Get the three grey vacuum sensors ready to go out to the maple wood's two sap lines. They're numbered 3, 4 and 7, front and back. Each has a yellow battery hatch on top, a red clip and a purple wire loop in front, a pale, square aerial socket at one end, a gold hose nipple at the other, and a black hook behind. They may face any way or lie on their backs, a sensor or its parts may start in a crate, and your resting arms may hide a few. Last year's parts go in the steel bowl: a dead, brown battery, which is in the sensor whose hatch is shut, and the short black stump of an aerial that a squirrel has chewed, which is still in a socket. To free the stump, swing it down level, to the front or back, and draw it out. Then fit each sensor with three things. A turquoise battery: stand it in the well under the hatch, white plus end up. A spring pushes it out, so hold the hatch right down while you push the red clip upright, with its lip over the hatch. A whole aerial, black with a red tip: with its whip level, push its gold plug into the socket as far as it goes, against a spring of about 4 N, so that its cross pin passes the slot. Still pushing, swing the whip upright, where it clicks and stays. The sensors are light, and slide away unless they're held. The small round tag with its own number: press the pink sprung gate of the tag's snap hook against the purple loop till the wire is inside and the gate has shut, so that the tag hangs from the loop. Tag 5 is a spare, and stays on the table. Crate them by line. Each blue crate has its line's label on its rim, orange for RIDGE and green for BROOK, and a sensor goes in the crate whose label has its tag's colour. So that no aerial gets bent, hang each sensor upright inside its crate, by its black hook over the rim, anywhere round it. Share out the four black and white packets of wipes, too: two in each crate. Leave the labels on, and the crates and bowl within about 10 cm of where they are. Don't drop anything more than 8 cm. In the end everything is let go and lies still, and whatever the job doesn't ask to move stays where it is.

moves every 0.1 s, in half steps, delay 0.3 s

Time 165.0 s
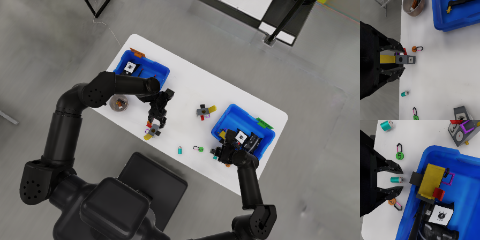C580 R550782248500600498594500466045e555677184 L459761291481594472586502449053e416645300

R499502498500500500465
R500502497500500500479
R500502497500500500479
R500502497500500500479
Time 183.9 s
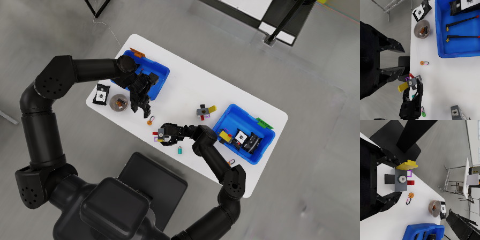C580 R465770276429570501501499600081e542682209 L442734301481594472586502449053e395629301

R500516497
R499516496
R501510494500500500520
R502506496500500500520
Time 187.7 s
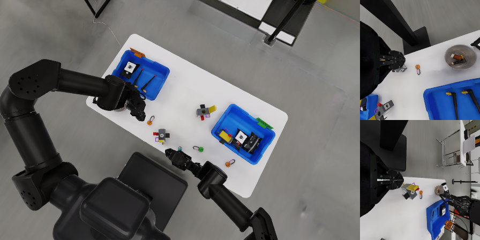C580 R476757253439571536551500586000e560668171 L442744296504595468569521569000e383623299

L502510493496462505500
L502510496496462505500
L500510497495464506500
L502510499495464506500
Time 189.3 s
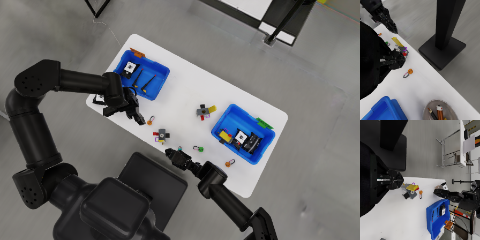C580 R476756253439571536551500586000e560668172 L443751291520592466479538590000e379632301

L500510497492468506500
L499512496490464507500
L498512497490462507500
L501512494490462507500
L498512497490464507500
L499512496489464506500
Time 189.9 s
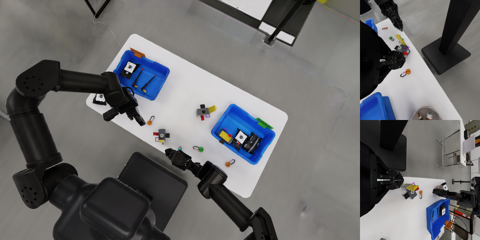C580 R476756253439571536551500586000e560668172 L444753290524591466459541581000e378634301

L498512497488464507500
L498512494489464508500
L500512497489464508500e472526496
L498512491486464508500e471528494
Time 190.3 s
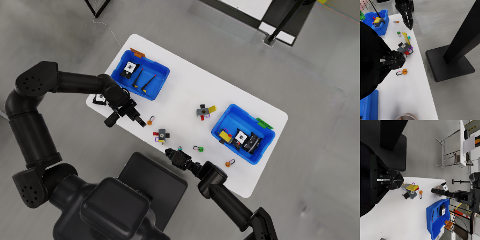C580 R476756253439571536551500586000e560668172 L444755288529589466437545563000e374638301

L501512494486464505500
L504510495486466505500
L498512491486466508500
L498512491486466508500
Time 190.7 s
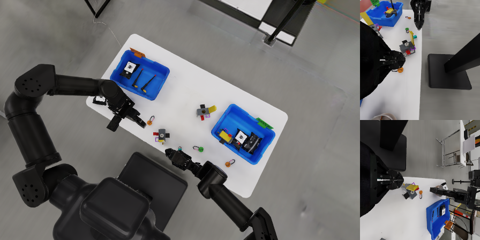C580 R476756253439571536551500586000e560668172 L444757288533588466420545539000e369642300

L497512490483466508500
L498512491483466508500
L498512491485466506500
L499510488483466508500e474522489
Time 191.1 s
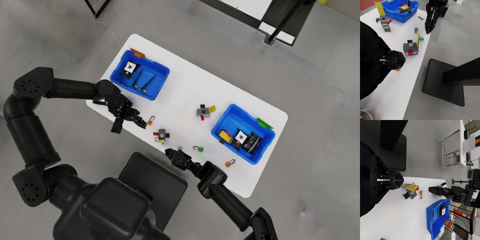C580 R476756253439571536551500586000e560668172 L445759287538586466411544512000e365645299

L499510488482466509500
L506510491482466506500
L504510492482468506500
L503510490482468506500
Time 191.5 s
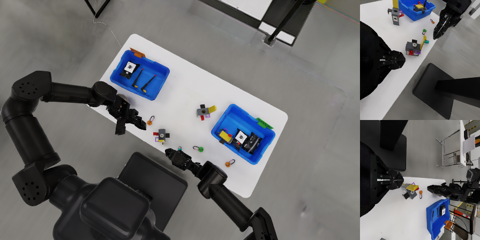C580 R476756253439571536551500586000e560668172 L445762286542584466409539484000e361648297

L504508492482466506500
L504508492482468506500
L504508492480468507500
L504508492479468506500e486518491
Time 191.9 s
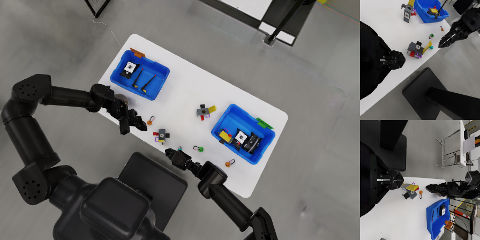C580 R476756253439571536551500586000e560668172 L445764285547582467415530456000e359651296

L504508492481468504500e486520491
L504510492479468506500
L508508491479470506500
L505510494479470506500
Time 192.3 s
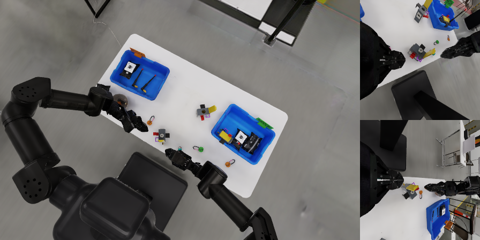C580 R476756253439571536551500586000e560668172 L446766284551580467428519433000e356653294

L505508494478470507500
L503506498488482504500
hold
hold
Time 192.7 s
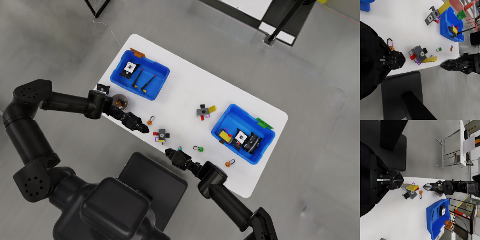C580 R476756253439571536551500586000e560668172 L447768282555577467445503417000e355656294

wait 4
R489516508
R478530517
R473536518501498502500
R476536518
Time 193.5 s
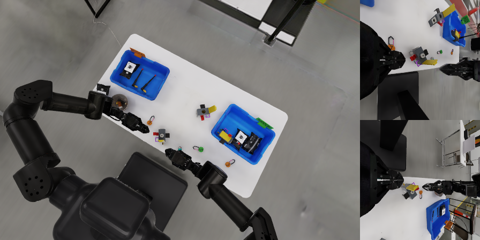C580 R475757253439571536551500586000e559668172 L447768282556576467449501414000e355656294

R486518525
R494494532
R502486543
R502488546
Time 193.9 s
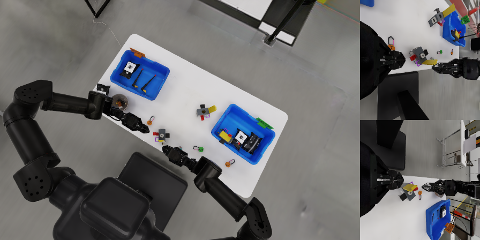C580 R470763258438570535550500587000e557673180 L447768282556576467449501414000e355656294

R493490540
R486488538
R482492536
R485496534
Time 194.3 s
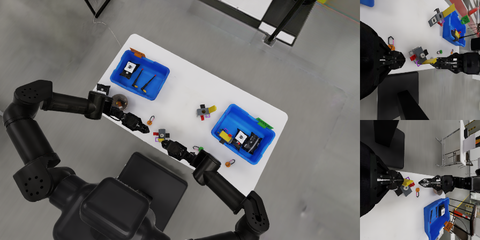C580 R469761266439571535550500587000e556674186 L447768282556576467449501414000e355656294

R492500519
R500508513
R504516509
R502516506
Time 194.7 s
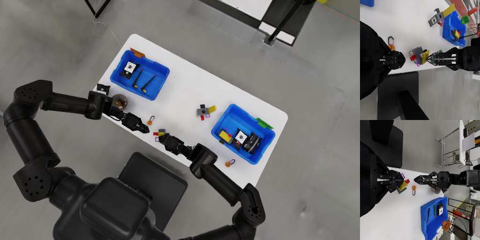C580 R466760272438570535550500587000e554675191 L447768282556576467449501414000e355656294

R502516503
R502518503
R503516500
R500516497
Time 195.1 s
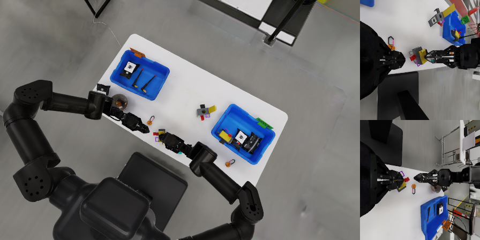C580 R466761274438570536550500587000e553676193 L447768282556576467449501414000e355656294

R502516496
R501514494
R502512493
R502512493
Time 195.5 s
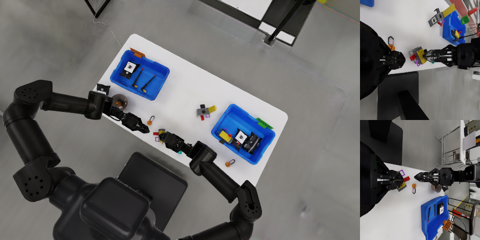C580 R466763275438570536550500587000e552677193 L447768282556576467449501414000e355656294

R502512493
R502512493
R504512492
R504512492
R504512492
R504512492
R504512492
R504512492
R504512492
R504512492
R504512492 L511514494
R504512492 L522530489500498503500
R504512492 L525536484
R504512492 L524538485
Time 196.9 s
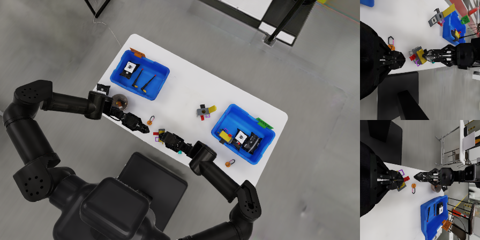C580 R466763276438569536550499587000e552677194 L448769282556576468449501414000e356657294

R504512492 L517516492
R504512492 L513490498
R504512492 L511478502
R504512492 L510476500
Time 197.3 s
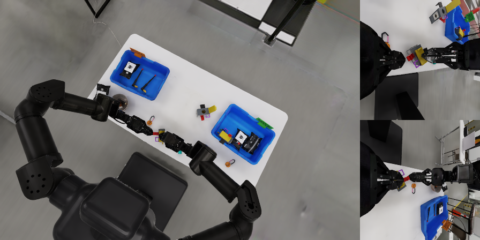C580 R466763276438569536550499587000e552677194 L452775279555577468450500413000e363660297

R504512492 L510478500
R504512492 L514478499
R504512492 L520478500
R504512492 L520480500
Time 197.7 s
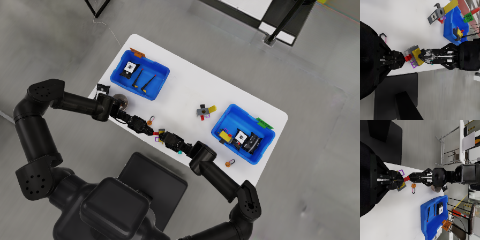C580 R466763276438569536550499587000e552677194 L454772279555577468450500413000e363658297

R504512492 L520486500e503502500
R504512492 L519490498e503506500
R504512492 L513494498
R504512492 L506498498
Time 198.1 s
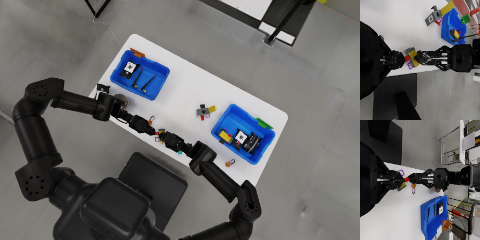C580 R466763276438569536550499587000e552677194 L457769279555577468450500413000e363657297

R504512492
R504512492
R504512492
R504512492
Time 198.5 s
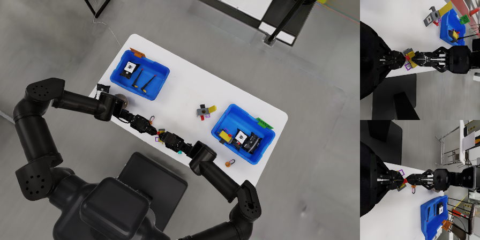C580 R466763276438569536550499587000e552677194 L459768279555577468450500413000e363657297

R504512492
R504510492
R504512492
R504512492
R504510492
R504510492
R504512492
R504512492
R504510492
R504510492
R504512492 L481488504
R504512492 L460478507
R504512492 L454486512505510504500
R504512492 L463496510509520506500
R504512492 L476500515515528506500
R504512492 L478506517518532507500
R504512492 L483506518519534506500e512496506
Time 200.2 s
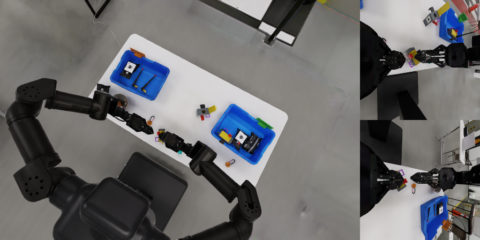C580 R466763276438569536550499587000e552677194 L454764280553578466445502417000e359655295

R504512492 L482510519518532507500e512498506
R504512492 L486510518516532505540
R504512492 L486510518516532505540
R504512492 L487510520518532507540
